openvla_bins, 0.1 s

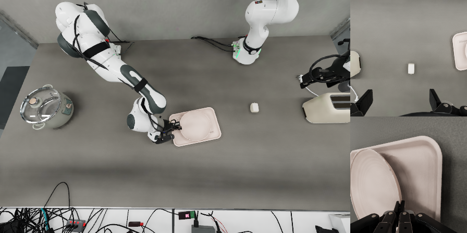R 29 73 931, 67 14 73, -72 36 59, 4. L 516 -113 546, 8 28 96, -100 2 7, 89. Camera 937, -5 -34 -94

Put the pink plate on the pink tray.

126 127 126 128 127 128 127 128 128 136 128 128 128 183
